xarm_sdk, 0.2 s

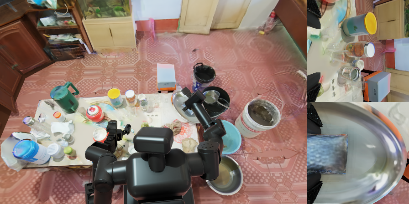R 552 -325 20, 26 7 -96, 56 -82 9, 72. L 368 211 223, 80 -16 -58, -19 -98 1, 82. Camera -123 16 1335, 50 -3 -87, -10 -100 -2
right.set_servo_cartesian([551.5, -324.8, 20.1, 174.7, -14.9, 35.6])
right.set_gripper_position(743)
left.set_servo_cartesian([367.7, 210.9, 222.5, 179.0, -54.6, -10.0])
left.set_gripper_position(850)

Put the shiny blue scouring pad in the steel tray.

right.set_servo_cartesian([553.5, -322.5, 16.2, 174.6, -15.3, 35.6])
right.set_gripper_position(593)
